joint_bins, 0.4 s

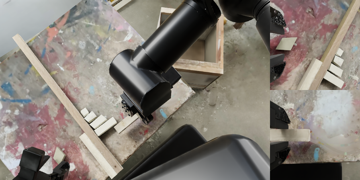R joints -81 -29 108 -117 98 -73 16, 265 -97 52, 0 -1 -100, -100 1 0, 27. L joints 14 32 -11 -128 -31 55 -66, 320 215 45, 24 -37 -90, -86 -52 -2, 45. Camera 171 3 877, 19 -16 -97, -64 -77 0

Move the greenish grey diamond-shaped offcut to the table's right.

120 146 135 142 113 137 133 48 128 128 128 128 128 128 128 140
